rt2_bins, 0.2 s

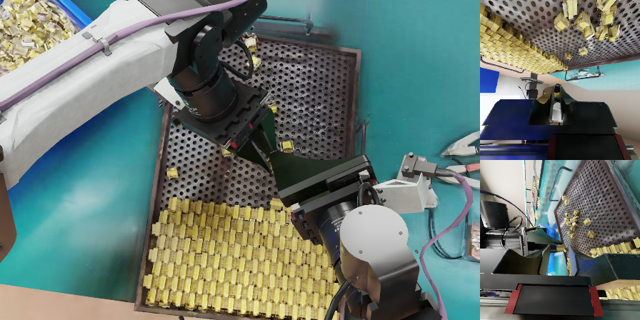R 347 10 118, 78 50 -39, -16 -44 -88, 41. L 354 41 107, -16 -44 -88, 94 -34 -1, 12. Camera 154 8 751, 28 9 -96, 31 -95 0

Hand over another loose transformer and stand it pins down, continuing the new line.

0 128 128 128 128 128 128 134 128 128 128 128 128 128 255
